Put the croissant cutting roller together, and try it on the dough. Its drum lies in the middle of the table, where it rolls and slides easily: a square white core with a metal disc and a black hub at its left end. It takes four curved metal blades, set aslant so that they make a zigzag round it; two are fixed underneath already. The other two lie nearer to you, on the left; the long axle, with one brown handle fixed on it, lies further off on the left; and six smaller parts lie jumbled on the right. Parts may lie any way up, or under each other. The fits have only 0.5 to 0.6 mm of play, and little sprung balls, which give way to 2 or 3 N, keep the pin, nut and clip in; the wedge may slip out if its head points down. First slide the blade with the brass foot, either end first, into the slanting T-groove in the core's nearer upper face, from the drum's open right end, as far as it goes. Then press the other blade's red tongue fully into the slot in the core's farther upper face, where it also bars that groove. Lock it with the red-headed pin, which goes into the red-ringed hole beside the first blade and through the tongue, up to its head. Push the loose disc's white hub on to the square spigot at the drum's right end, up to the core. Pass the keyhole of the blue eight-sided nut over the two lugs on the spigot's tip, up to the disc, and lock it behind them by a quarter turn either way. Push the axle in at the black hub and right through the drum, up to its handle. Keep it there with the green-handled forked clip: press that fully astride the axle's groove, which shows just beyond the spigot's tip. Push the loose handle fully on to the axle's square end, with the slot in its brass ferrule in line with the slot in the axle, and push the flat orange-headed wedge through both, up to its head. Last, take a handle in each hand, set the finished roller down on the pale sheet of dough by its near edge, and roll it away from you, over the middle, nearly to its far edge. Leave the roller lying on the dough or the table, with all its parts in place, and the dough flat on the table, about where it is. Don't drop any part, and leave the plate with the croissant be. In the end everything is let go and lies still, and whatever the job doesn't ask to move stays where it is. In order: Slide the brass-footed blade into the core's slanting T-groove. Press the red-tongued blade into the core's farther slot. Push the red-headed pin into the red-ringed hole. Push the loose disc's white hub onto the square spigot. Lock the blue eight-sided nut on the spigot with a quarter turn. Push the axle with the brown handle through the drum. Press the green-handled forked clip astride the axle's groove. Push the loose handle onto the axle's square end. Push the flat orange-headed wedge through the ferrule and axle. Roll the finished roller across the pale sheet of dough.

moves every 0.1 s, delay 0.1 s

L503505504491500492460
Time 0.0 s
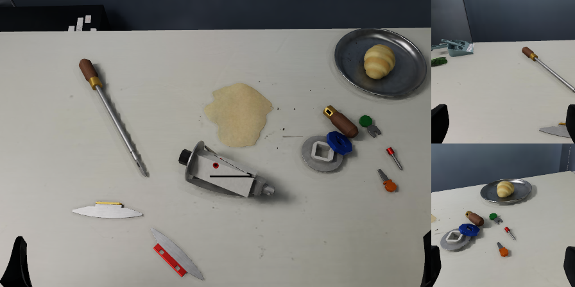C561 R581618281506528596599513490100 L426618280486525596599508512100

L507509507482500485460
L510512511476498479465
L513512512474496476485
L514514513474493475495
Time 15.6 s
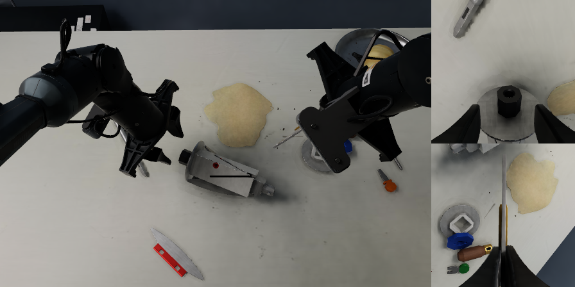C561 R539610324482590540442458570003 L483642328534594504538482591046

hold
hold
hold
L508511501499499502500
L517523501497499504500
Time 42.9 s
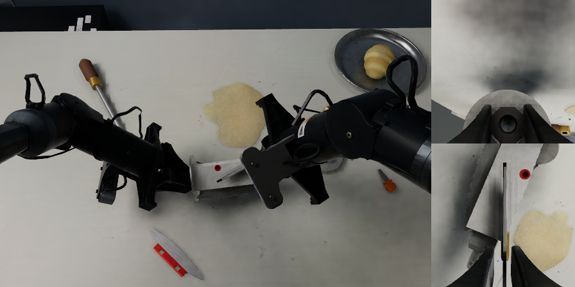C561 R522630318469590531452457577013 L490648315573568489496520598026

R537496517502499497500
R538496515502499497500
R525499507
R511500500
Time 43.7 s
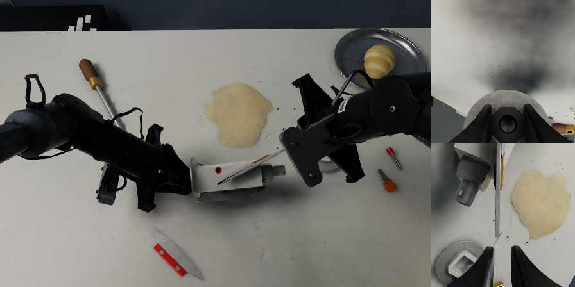C561 R535628325472589536451455575008 L490648314573567488498520598026

R500502496
R500501498
hold
hold
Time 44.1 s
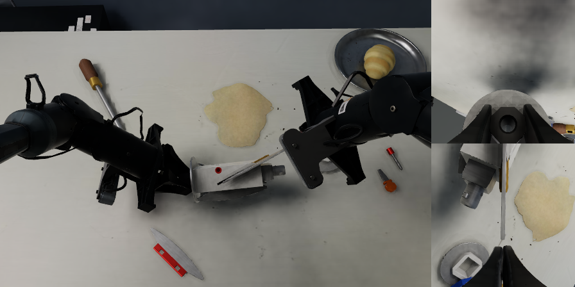C561 R535629324472590534451456575000 L490648314573567488498520598026

R493503497
R487505495
R482507493
R480509493
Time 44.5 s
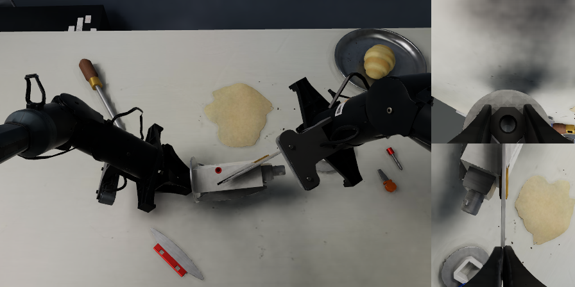C561 R533629323471590533451457576000 L490648314573567488498520598026

R481511494
R482512494
R484513495
R486513496
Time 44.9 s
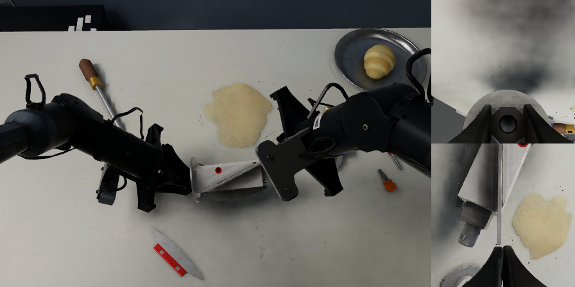C561 R526630320471590533451456576000 L490648314573567488498520598026

R488512497
R490512497
R493510499
R496509500
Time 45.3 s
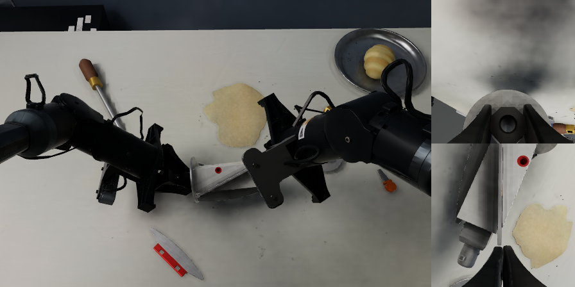C561 R522632319471590534452456576000 L490648314573567488498520598026

R498508500
R498508500
R498508500
R498508500
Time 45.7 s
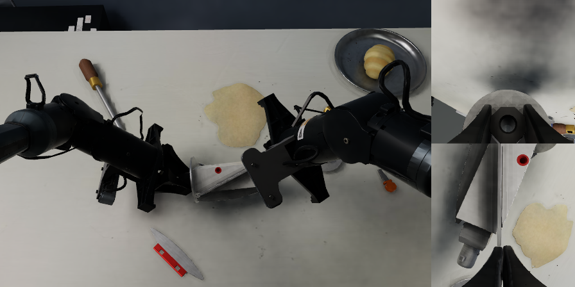C561 R522632319472590534452456576000 L490648314573567488498520598026

R498507499
R499504499
R499502499
R499501499
